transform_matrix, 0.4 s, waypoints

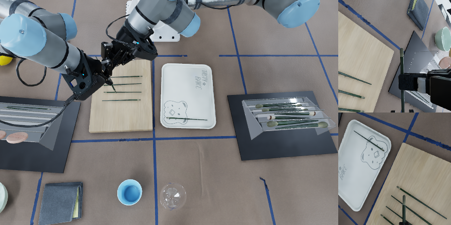R 455 -153 187, -20 38 -90, 41 -80 -43, 4. L 404 -158 193, 32 -62 -72, 32 -64 70, 22. Camera 847 -13 808, -40 8 -91, 6 100 6
right matrix: 0.888 0.414 -0.199 0.455 0.460 -0.801 0.385 -0.153 0.000 -0.433 -0.901 0.187; gripper: 0.004
left matrix: 0.892 0.324 0.315 0.404 0.452 -0.638 -0.624 -0.158 -0.001 0.699 -0.715 0.193; gripper: 0.022

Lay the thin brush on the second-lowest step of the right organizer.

right matrix: 0.888 0.415 -0.197 0.458 0.459 -0.801 0.385 -0.157 0.002 -0.432 -0.902 0.200; gripper: 0.000
left matrix: 0.892 0.324 0.315 0.401 0.452 -0.640 -0.621 -0.151 0.000 0.697 -0.718 0.199; gripper: 0.021
